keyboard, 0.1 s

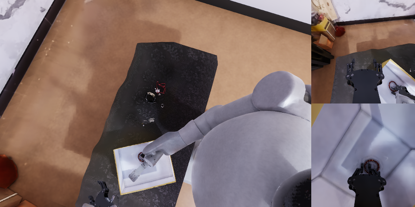R -64 995 -178, -24 94 -25, -73 0 69, 19. L -285 793 -280, -71 59 38, 48 2 87, 69. Camera 1021, 0 98 18, 100 0 0

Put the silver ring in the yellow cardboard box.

R> d1 r7 w2
